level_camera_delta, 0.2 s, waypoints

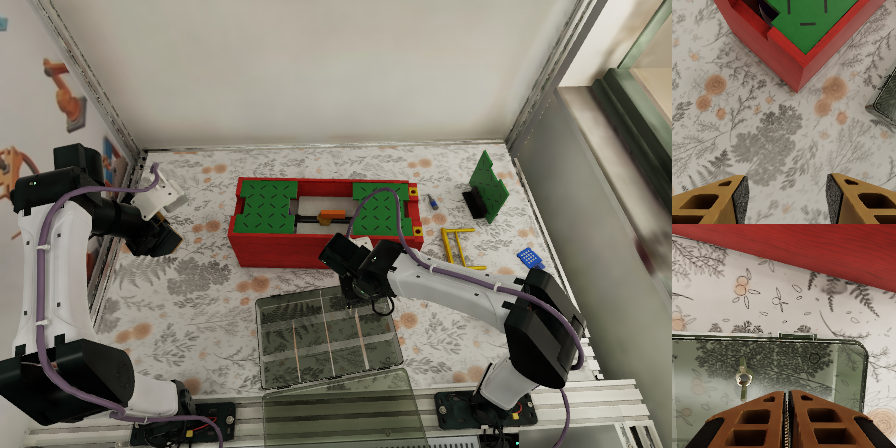R 66 794 347, -1 95 32, 98 -6 21, 2. L -310 630 388, 36 87 33, 68 0 -74, 41. Camera 879, 1 84 54, 100 -1 0

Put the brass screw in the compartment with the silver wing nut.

R494497504508503506498 L500500500500500500499
